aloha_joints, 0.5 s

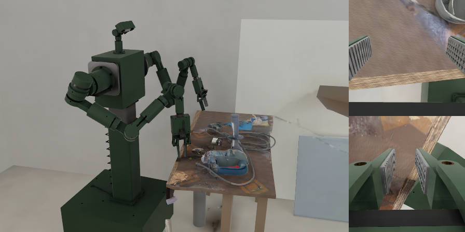R joints 150 -99 48 76 37 -121 -68, 452 -206 78, 4 4 -100, -85 -53 -6, 25. L joints -110 -87 108 -139 -5 139 -24, 405 438 118, 32 0 -95, 4 -100 2, 85. Camera 943 -1678 857, -32 88 -34, 94 34 0
[-1.928, -1.514, 1.883, -2.418, -0.095, 2.426, -0.424, 1.00, 2.612, -1.732, 0.842, 1.333, 0.653, -2.114, -1.185, 0.30]

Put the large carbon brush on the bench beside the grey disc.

[-1.928, -1.517, 1.893, -2.412, -0.092, 2.420, -0.430, 1.00, 2.601, -1.715, 0.850, 1.360, 0.652, -2.126, -1.190, 0.31]
